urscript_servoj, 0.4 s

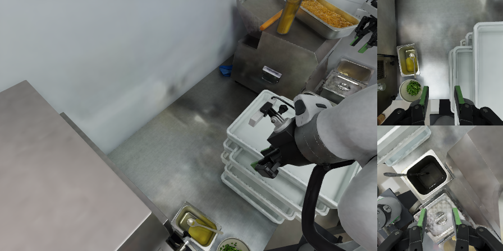R joints 58 -80 -41 -136 -38 80 -23, 320 -390 434, 15 21 -97, 82 -57 0, 45. L joints -26 -57 20 -146 22 110 -14, 360 330 437, 34 0 -94, 0 -100 0, 45. Camera 352 625 910, 38 -43 -82, -75 -66 0
servoj([1.0108, -1.3973, -0.7151, -2.3717, -0.6595, 1.4043, -0.4010]) # right
rq_move(128) # right
servoj([-0.4498, -0.9984, 0.3470, -2.5563, 0.3855, 1.9233, -0.2398]) # left
rq_move(128) # left

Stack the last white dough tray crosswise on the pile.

rq_move(127) # right
servoj([-0.4498, -0.9964, 0.3470, -2.5520, 0.3801, 1.9233, -0.2398]) # left
rq_move(127) # left
